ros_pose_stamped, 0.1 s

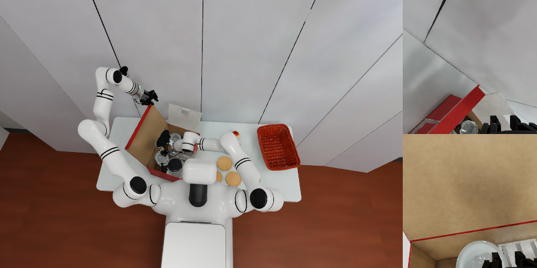R 335 225 118, 22 50 -84, 92 -39 1, 26. L 483 258 391, 31 -30 -90, 52 -75 42, 22. Camera -180 -20 1355, 46 3 -89, 7 -100 1
right_pose: {position: {x: 0.3347, y: 0.2249, z: 0.1181}, orientation: {x: -0.798, y: -0.532, z: -0.240, w: 0.151}}
right_gripper: {position: 0.0259}
left_pose: {position: {x: 0.4833, y: 0.2585, z: 0.3912}, orientation: {x: 0.929, y: 0.299, z: 0.103, w: 0.192}}
left_gripper: {position: 0.0222}

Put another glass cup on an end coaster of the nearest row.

right_pose: {position: {x: 0.3320, y: 0.2268, z: 0.1011}, orientation: {x: -0.799, y: -0.531, z: -0.238, w: 0.154}}
left_pose: {position: {x: 0.4832, y: 0.2584, z: 0.3910}, orientation: {x: 0.929, y: 0.300, z: 0.103, w: 0.192}}
